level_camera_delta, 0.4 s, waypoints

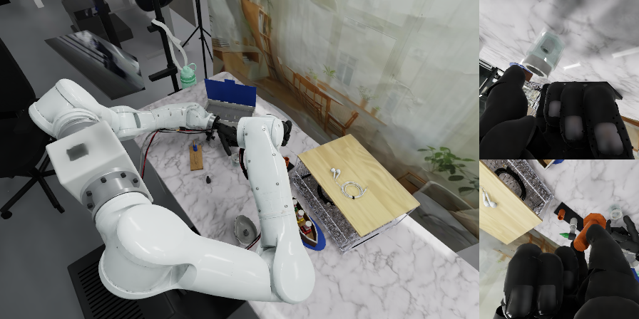R 92 651 555, -33 92 21, -71 -10 -70, 14, tips 7 -129 190, 20 -144 183, 11 -119 114, 15 -111 103, 21 -115 96. L -20 897 709, 17 60 -78, 96 9 27, 37, tips -33 132 202, -25 169 202, -11 118 119, -7 114 105, 2 117 92. Camera 964, 0 80 60, 100 0 0

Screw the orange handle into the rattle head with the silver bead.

R515481493483476468486t500500500i500500500r500500500l500500500 L499500501500500500503t500500500i500500500l500500500
